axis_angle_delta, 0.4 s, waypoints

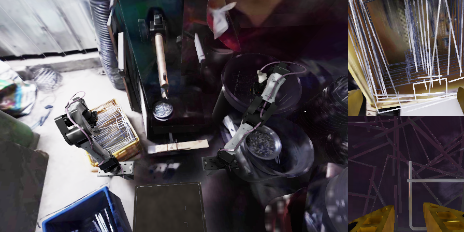R 382 -570 536, 29 0 -96, -6 -100 -2, 29. L 275 458 398, -2 -1 -100, 96 29 -2, 93. Camera -197 -32 1355, 47 -2 -88, -6 -100 -1

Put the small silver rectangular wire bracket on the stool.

right position: 0.0 -0.1 -0.2; rotation: 0.54 0.84 0.01 0.2; gripper: 0.9
left position: 0.0 0.0 0.0; gripper: 9.4
